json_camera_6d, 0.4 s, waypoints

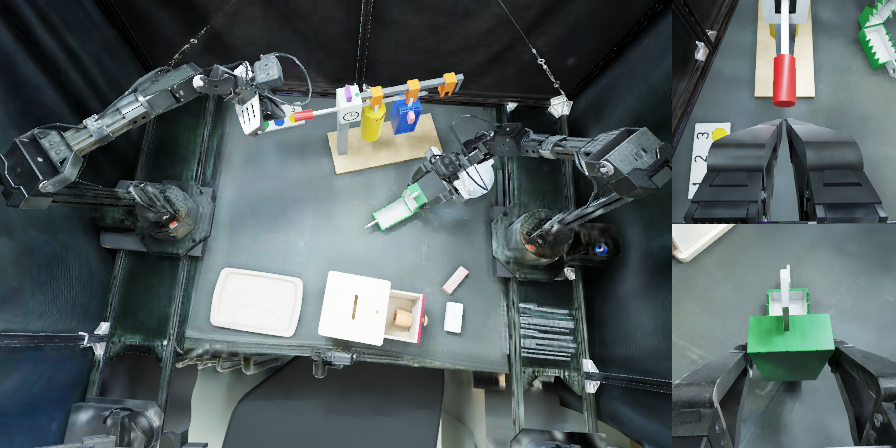R 204 -70 1017, -72 52 45, -49 -85 20, 54. L -123 -247 897, 63 8 77, 21 94 -27, 0. Camera 1054, 0 -27 -96
{"right": {"position": [0.204, -0.070, 1.017], "rotation": [-0.484, 0.074, -0.872, -0.490, -0.848, 0.200], "gripper": 0.054}, "left": {"position": [-0.123, -0.247, 0.897], "rotation": [0.749, -0.330, -0.574, 0.211, 0.941, -0.265], "gripper": 0.000}}

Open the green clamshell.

{"right": {"position": [0.214, -0.069, 1.023], "rotation": [-0.397, -0.032, -0.917, -0.473, -0.849, 0.234], "gripper": 0.051}, "left": {"position": [-0.123, -0.246, 0.897], "rotation": [0.750, -0.331, -0.573, 0.211, 0.940, -0.267], "gripper": 0.000}}
